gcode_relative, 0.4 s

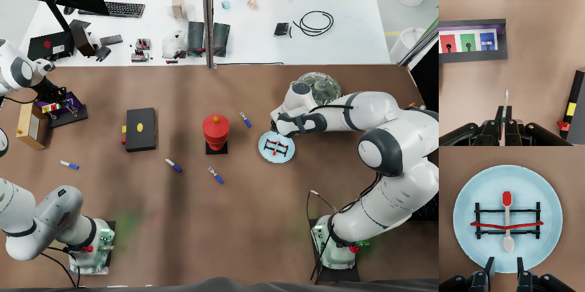R 463 -349 83, 0 0 -100, 36 93 0, 31. L 555 689 225, -1 -11 -99, 28 -95 11, 6. Camera -150 -28 1208, 44 -1 -90, -1 -100 0

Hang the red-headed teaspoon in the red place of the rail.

T1 G91 G1 X0.0 Y0.0 Z0.0 A0.0 B0.0 C0.0 S30.8
T2 G91 G1 X28.0 Y68.5 Z-63.8 A5.5 B0.3 C2.1 S0.0
